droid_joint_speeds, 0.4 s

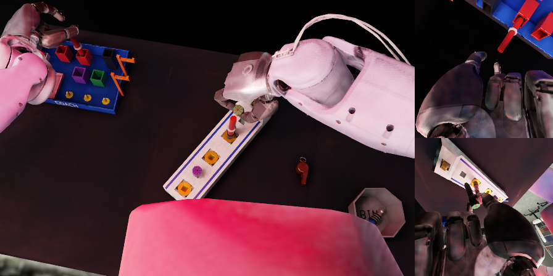R joints 103 -26 -22 82 -105 13 19, 464 8 153, 0 0 -100, -60 -80 0, 16, tips -48 -77 196, -46 -102 197, -28 -75 101, -8 -76 93, 11 -84 84. L joints 74 -56 4 66 -57 -25 -21, 631 412 151, 60 -35 -72, 50 86 1, 32, tips -49 74 196, -47 115 194, -28 79 96, -7 80 91, 13 87 82. Camera 172 37 790, 34 4 -94, 13 -99 0

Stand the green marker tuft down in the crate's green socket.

[-0.29, -0.04, 0.31, -0.14, 0.33, -0.35, 0.06, 1.00, 0.000, 0.000, 0.000, 0.000, 0.000, 0.000, 0.000, 0.000, 0.000, 0.000, 0.000, 0.000, 0.000, 0.000, 0.000, 0.00, 0.00, 0.00, 0.00, 0.00, 0.00, 0.00, 0.65, 0.000, 0.000, 0.000, 0.000, 0.000, 0.000, 0.000, 0.000, 0.000, 0.000, 0.000, 0.000, 0.000, 0.000, 0.000]
